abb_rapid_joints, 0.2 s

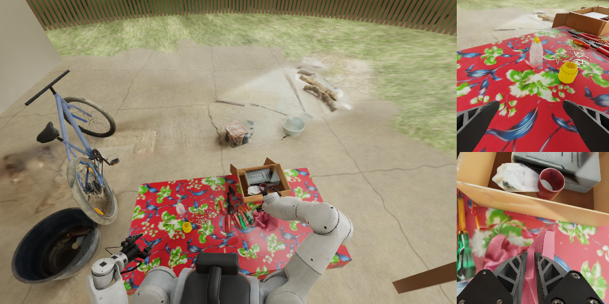R joints -139 55 109 -107 132 18 -23, 479 -240 112, 44 -2 -90, 32 -93 18, 9. L joints 130 -74 -151 -121 -9 30 -72, 256 407 129, 76 -32 -57, -38 -92 1, 82. Camera -87 -47 1186, 68 4 -73, 5 -100 -1
T_ROB_R: MoveAbsJ [-138.7,55.1,109.1,-107.4,132.4,18.0,-23.0], vmax, fine, tool0;
T_ROB_R: g_MoveTo 9.3;
T_ROB_L: MoveAbsJ [129.6,-74.2,-150.8,-121.4,-9.4,29.8,-72.1], vmax, fine, tool0;
T_ROB_L: g_MoveTo 82.4;

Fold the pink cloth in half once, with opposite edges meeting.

T_ROB_R: MoveAbsJ [-139.8,57.5,110.5,-109.3,134.2,16.3,-27.1], vmax, fine, tool0;
T_ROB_R: g_MoveTo 0.2;
